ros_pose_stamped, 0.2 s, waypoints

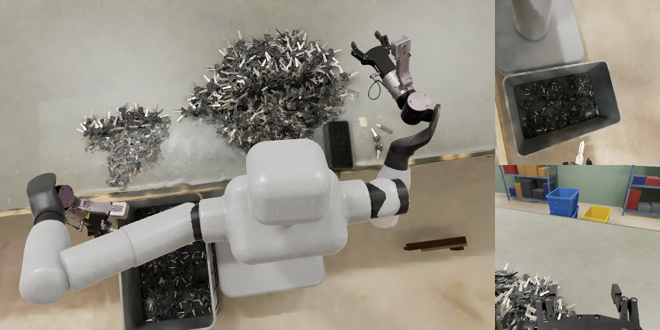R 466 -321 248, 93 28 -24, 29 -96 2, 71. L 38 525 65, -32 -20 -92, -94 19 28, 23. Camera -52 95 1350, 18 -3 -98, -12 -99 0
right_pose: {position: {x: 0.4664, y: -0.3215, z: 0.2485}, orientation: {x: -0.778, y: -0.123, z: -0.611, w: 0.082}}
right_gripper: {position: 0.0706}
left_pose: {position: {x: 0.0377, y: 0.5247, z: 0.0652}, orientation: {x: 0.636, y: -0.747, z: -0.026, w: 0.192}}
left_gripper: {position: 0.0232}

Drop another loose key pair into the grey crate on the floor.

left_pose: {position: {x: 0.0278, y: 0.5371, z: 0.0628}, orientation: {x: 0.637, y: -0.746, z: -0.028, w: 0.191}}
left_gripper: {position: 0.0130}
